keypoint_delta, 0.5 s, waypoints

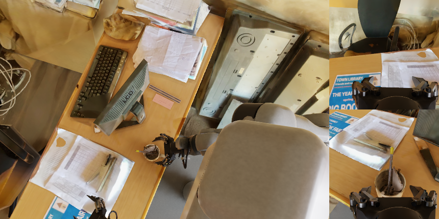R -45 1309 133, -67 74 -5, -8 0 100, 89. L -322 1237 -82, -73 55 41, 51 2 86, 89. Camera 1378, 0 97 24, 100 0 0

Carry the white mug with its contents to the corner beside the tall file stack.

R487513498500500499500501499
